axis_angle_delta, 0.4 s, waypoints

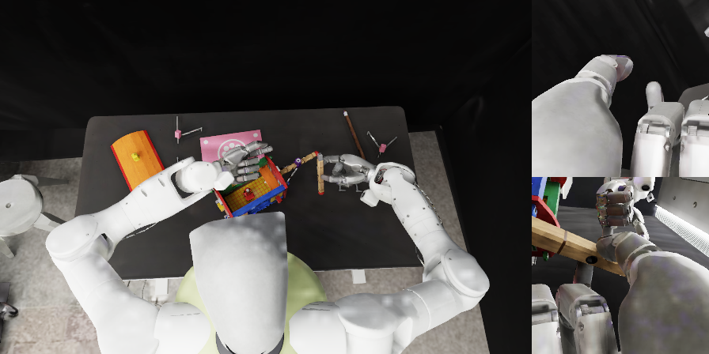R 420 -210 201, -27 96 -4, -82 -21 53, 13, tips -38 -82 196, -36 -102 195, -20 -74 103, 1 -77 96, 20 -84 87. L 472 -51 293, 23 -89 39, 3 -40 -92, 25, tips -44 76 198, -42 108 198, -20 74 102, 0 76 96, 18 82 86. Camera 58 -20 1217, 33 -2 -94, -3 -100 1

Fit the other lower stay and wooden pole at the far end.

right position: 2.1 3.6 4.4; rotation: 0.92 0.38 -0.07 25.8; gripper: 0.0; thumb: 0.0 0.0 0.0; index: 0.0 0.0 0.0; middle: 0.0 0.0 0.0
left position: 0.0 0.0 0.0; rotation: 0.43 0.69 -0.59 0.1; gripper: 2.7; thumb: 0.0 0.0 0.0; index: 0.0 0.0 0.0; middle: 0.0 0.0 0.0
